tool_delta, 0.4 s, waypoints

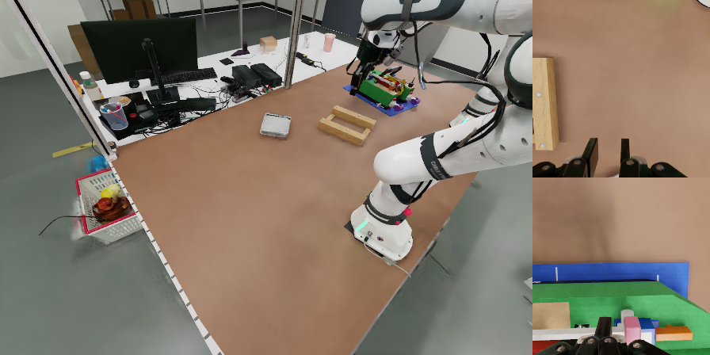R 717 564 1491, -3 100 2, -55 -3 84, 0. L 364 399 832, 0 100 0, -58 0 -82, 24. Camera 752, 5 74 67, 100 -7 0

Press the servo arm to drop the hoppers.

R495499506504498500501 L500500500500500500501
